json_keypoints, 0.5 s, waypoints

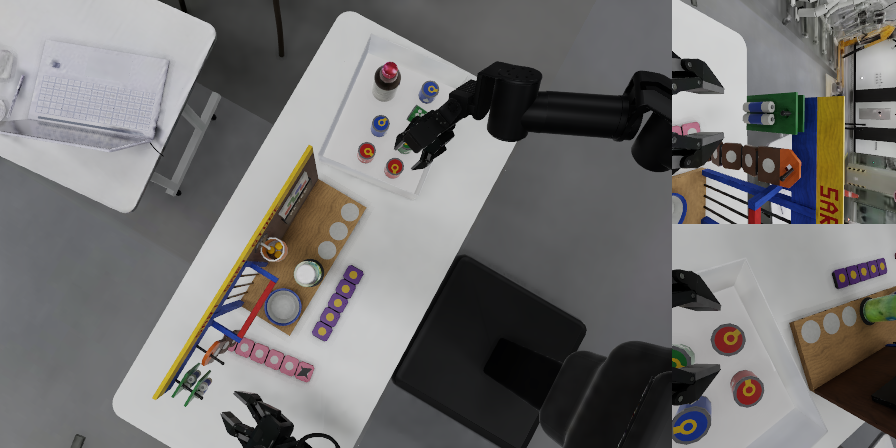R 496 -310 102, 20 47 -86, 93 -37 1, 54. L 563 340 225, 89 -3 -45, -3 -100 1, 40. Camera 523 4 1151, 4 -8 -100, -88 -48 0
{"right": {"points": [472.2, -366.6, 205.0, 461.6, -296.5, 101.3, 530.5, -324.1, 102.2]}, "left": {"points": [455.5, 344.1, 279.0, 561.8, 310.5, 225.4, 563.6, 370.5, 224.9]}}

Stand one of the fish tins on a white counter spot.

{"right": {"points": [496.1, -365.5, 199.6, 469.4, -300.6, 95.5, 542.4, -312.8, 95.5]}, "left": {"points": [455.3, 344.5, 279.0, 561.6, 310.6, 225.4, 563.3, 371.6, 224.9]}}
